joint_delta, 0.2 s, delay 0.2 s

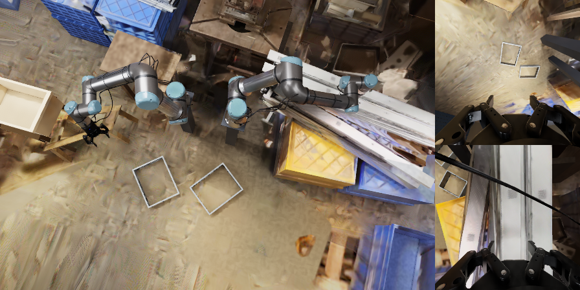R joints 15 -50 70 -110 -90 22, 322 -879 906, 0 -1 -100, 99 -12 0, 83. L joints 202 -75 101 -96 -59 -125, -431 538 967, -36 -47 -81, 79 -61 0, 88. Camera -596 -256 3012, 17 5 -98, 29 -96 0

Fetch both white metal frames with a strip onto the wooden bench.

R494395498607500494499
